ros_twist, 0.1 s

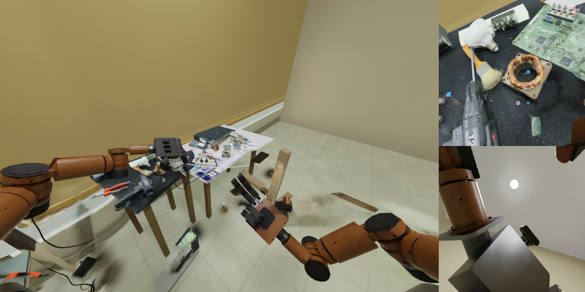R 422 -176 229, -36 0 93, -15 -99 -5, 150, tips -94 -45 167, -184 -206 116, -160 -231 112, -37 -90 42, -19 -109 35. L 785 281 90, 17 24 -96, 88 -47 3, 58, tips -91 68 153, -121 145 149, -87 153 150, -36 90 44, -18 109 35. Base. Camera 91 -1 657, 85 0 -53, 0 -100 0

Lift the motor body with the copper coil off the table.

right_twist: {linear: {x: 0.000, y: 0.000, z: 0.000}, angular: {x: 0.00, y: 0.00, z: 0.00}}
right_gripper: {position: 0.150}
right_thumb: {thumb_x: 0.000, thumb_y: 0.000, thumb_z: 0.000}
right_index: {index_x: 0.000, index_y: 0.000, index_z: 0.000}
right_middle: {middle_x: 0.000, middle_y: 0.000, middle_z: 0.000}
right_ring: {ring_x: 0.000, ring_y: 0.000, ring_z: 0.000}
right_little: {little_x: 0.000, little_y: 0.000, little_z: 0.000}
left_twist: {linear: {x: -0.002, y: -0.029, z: 0.021}, angular: {x: 0.00, y: 0.00, z: 0.00}}
left_gripper: {position: 0.056}
left_thumb: {thumb_x: 0.000, thumb_y: 0.000, thumb_z: 0.000}
left_index: {index_x: 0.000, index_y: 0.000, index_z: 0.000}
left_middle: {middle_x: 0.000, middle_y: 0.000, middle_z: 0.000}
left_ring: {ring_x: 0.000, ring_y: 0.000, ring_z: 0.000}
left_little: {little_x: 0.000, little_y: 0.000, little_z: 0.000}
cmd_vel: {linear: {x: 0.000, y: 0.000}, angular: {z: 0.00}}
